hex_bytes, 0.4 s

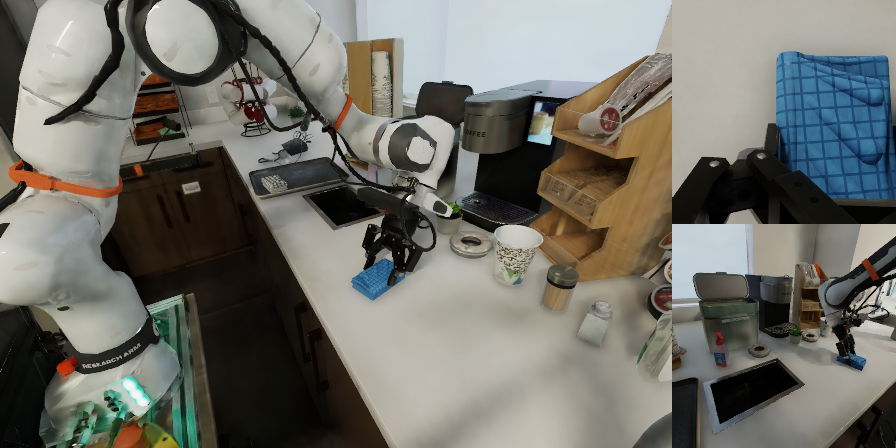R 54 464 573, -41 85 -34, -64 0 77, 68. Camera 484, -4 49 87, 100 9 0

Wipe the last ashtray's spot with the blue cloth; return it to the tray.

877826847800800800AF1
